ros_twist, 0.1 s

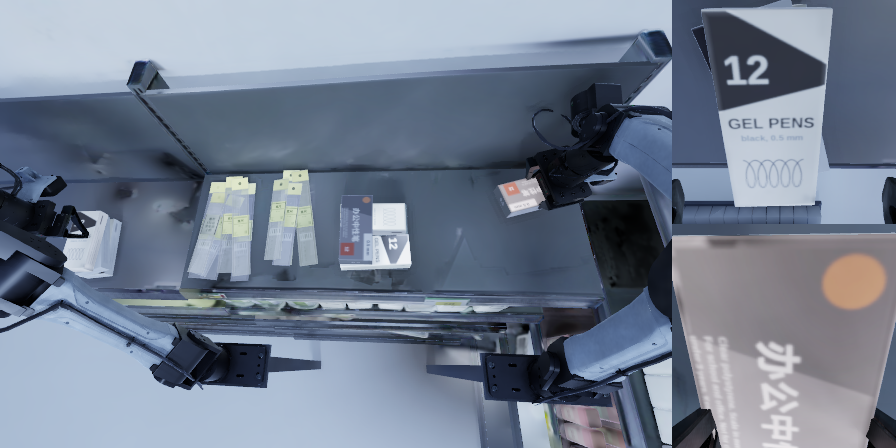R 356 -342 63, 13 4 -99, -96 -26 -14, 62. L 239 656 115, -2 -2 -100, 3 -100 2, 97. Camera 11 -2 710, 38 11 -92, 4 -99 -10

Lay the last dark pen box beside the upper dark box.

right_twist: {linear: {x: -0.048, y: 0.110, z: 0.025}, angular: {x: 0.00, y: 0.03, z: 0.60}}
right_gripper: {position: 0.030}
left_twist: {linear: {x: 0.000, y: 0.000, z: 0.000}, angular: {x: 0.00, y: 0.00, z: 0.00}}
left_gripper: {position: 0.098}
